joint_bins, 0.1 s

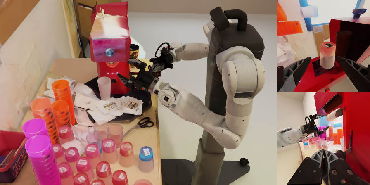R joints -128 -55 118 -103 45 -9 70, 299 -253 181, 55 83 -1, 83 -55 -6, 0. L joints 97 -90 -53 -109 -70 -13 -2, 443 -88 303, 87 -37 33, -37 -7 92, 79. Camera 325 980 965, 3 -80 -60, -100 -4 0

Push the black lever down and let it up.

130 127 126 132 127 124 130 0 128 128 128 128 128 128 128 255
